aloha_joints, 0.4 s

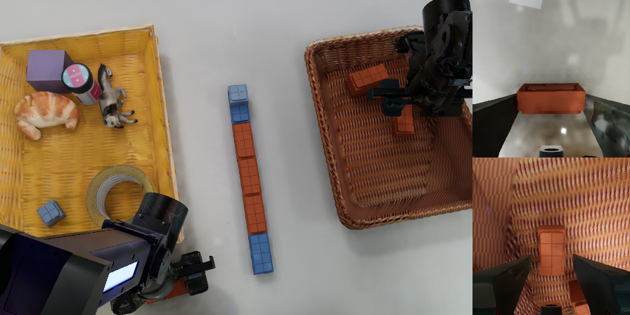R joints -18 146 93 -37 0 -1, 410 -369 45, -2 -1 -100, 26 97 -1, 47. L joints -35 138 59 -18 5 -33, 229 87 23, -18 0 -98, -2 100 0, 63. Camera 210 -22 802, 25 -6 -97, -24 -97 0
[-0.611, 2.405, 1.029, -0.319, 0.091, -0.573, 0.75, -0.312, 2.548, 1.623, -0.640, 0.007, -0.011, 0.56]

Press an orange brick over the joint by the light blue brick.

[-0.611, 2.405, 1.029, -0.319, 0.092, -0.573, 0.26, -0.310, 2.583, 1.631, -0.607, 0.006, -0.002, 0.56]
